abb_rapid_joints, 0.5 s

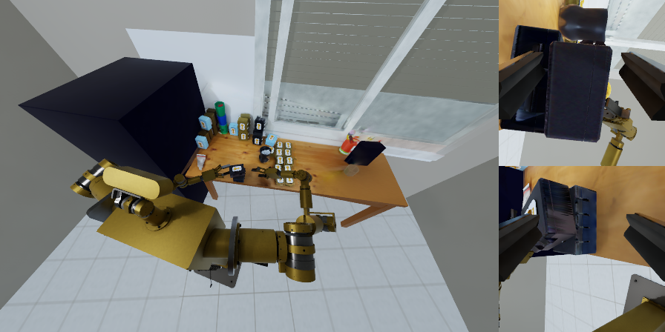R joints -72 52 90 -88 84 79 15, 512 -169 110, 20 79 -58, 13 -61 -78, 76. L joints 81 98 -79 -78 -81 22 -7, 504 46 83, 65 -76 -3, 10 4 99, 69. Camera -88 -302 1031, 57 17 -80, 30 -95 0
T_ROB_R: MoveAbsJ [-71.7,51.5,90.0,-88.0,84.1,78.7,14.9], vmax, fine, tool0;
T_ROB_R: g_MoveTo 75.6;
T_ROB_L: MoveAbsJ [81.2,98.2,-79.5,-77.9,-80.9,21.8,-6.6], vmax, fine, tool0;
T_ROB_L: g_MoveTo 69.1;

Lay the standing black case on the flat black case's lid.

T_ROB_R: g_MoveTo 77.5;
T_ROB_L: MoveAbsJ [88.3,95.3,-79.6,-86.7,-79.8,23.3,-9.6], vmax, fine, tool0;
T_ROB_L: g_MoveTo 70.3;
